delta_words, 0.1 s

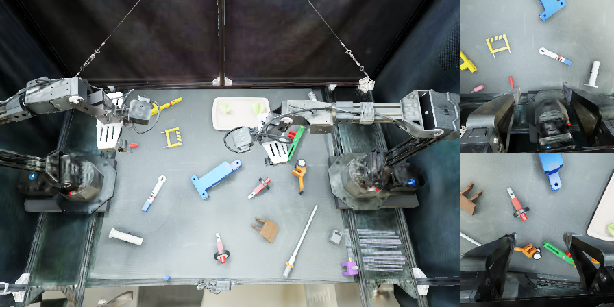R 117 785 359, -13 99 -2, -23 -1 97, 61. L -263 702 363, 22 98 2, 4 1 -100, 61. Camera 974, 1 91 42, 100 -2 0

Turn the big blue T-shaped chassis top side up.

R left 13 down 8 near 4 ccw 2 L right 0
